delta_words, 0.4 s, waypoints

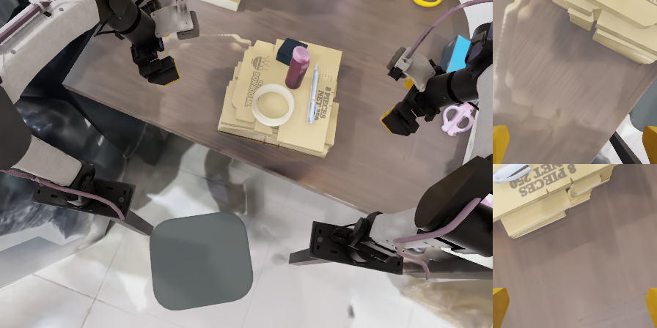R 353 692 337, -36 91 21, 59 4 80, 94. L -113 694 432, 41 91 9, 25 -2 -97, 94. Camera 867, 6 96 28, 100 -6 0

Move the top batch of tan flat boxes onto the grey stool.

R left 24 down 60 away 11 tipaway 2 ccw 32 tipleft 2 L right 58 down 60 near 13 cw 31 tipright 1
